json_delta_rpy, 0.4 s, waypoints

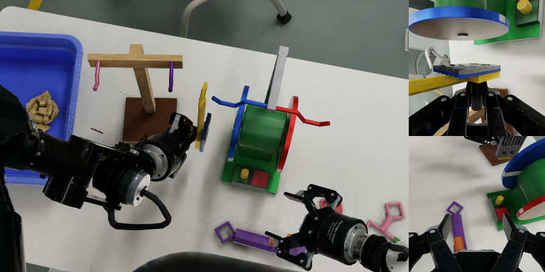R 287 -55 153, 23 72 -65, 97 -23 9, 77. L 410 146 131, 67 -23 -70, -72 1 -69, 17. Camera 78 32 1034, 35 9 -93, 25 -97 0

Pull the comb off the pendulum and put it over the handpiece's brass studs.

{"right": {"position": {"x": -0.3, "y": -0.1, "z": -0.3}, "grip": 0.89}, "left": {"position": {"x": -0.5, "y": 6.6, "z": 1.8}, "rotation": {"roll": -0.2, "pitch": -0.1, "yaw": -0.1}, "grip": 0.00}}
